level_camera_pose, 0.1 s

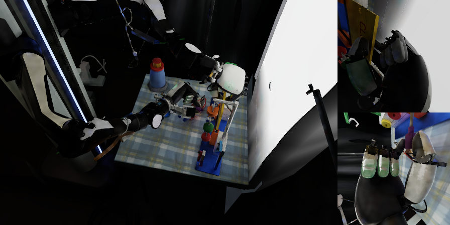R 121 734 578, 58 81 0, -27 19 -94, 18, tips 50 99 67, 58 64 77, 27 85 -4, 45 78 -12, 57 81 -32. L 206 636 544, 0 94 -35, 98 -6 -17, 6, tips 38 -89 70, 39 -60 75, 18 -76 6, 34 -76 -8, 48 -75 -21. Camera 815, 0 79 61, 100 0 0
R530683395558581500473519406018t500500500i500500500m500500500r500500500l500500500 L552659386500594465598494483006t500500500i500500500m500500500r500500500l500500500

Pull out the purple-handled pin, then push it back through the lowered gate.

R530684395558582500473519406004 L551660386501595468598493482000
